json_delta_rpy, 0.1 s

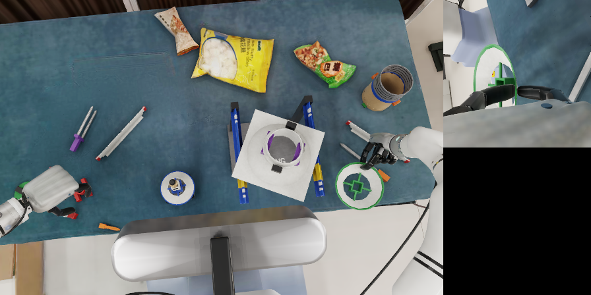R 336 -417 69, -50 59 -63, 61 -27 -74, 1, tips 3 105 109, -12 111 142, -18 69 92, -34 75 80, -50 77 69. L 318 337 169, -32 -27 -91, 66 -75 0, 39, tips -1 94 123, 17 129 147, 20 69 88, 37 74 78, 53 78 69. Camera 199 -6 1119, 22 -3 -97, -11 -99 0

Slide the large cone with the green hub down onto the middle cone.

{"right": {"position": {"x": 0.2, "y": 0.3, "z": 1.8}, "rotation": {"roll": 0.0, "pitch": -0.2, "yaw": 0.0}, "grip": 0.00}, "left": {"grip": 0.43}}
